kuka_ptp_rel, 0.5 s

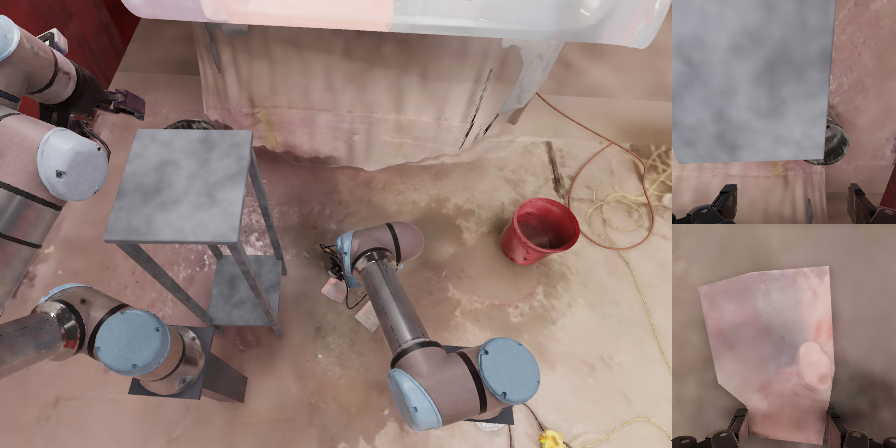R joints 109 24 53 -167 -90 54, 498 -38 9, 0 0 -100, 57 82 0, 64. L joints 71 -125 112 -102 -80 -16, 378 410 1074, 46 2 -89, -1 100 1, 88. Camera -134 -39 1645, 47 3 -88, 7 -100 1

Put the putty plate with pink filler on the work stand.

R: PTP_REL {A1 0.00, A2 -2.13, A3 3.15, A4 -0.99, A5 0.00, A6 0.00}
R: GRIP(52.7)
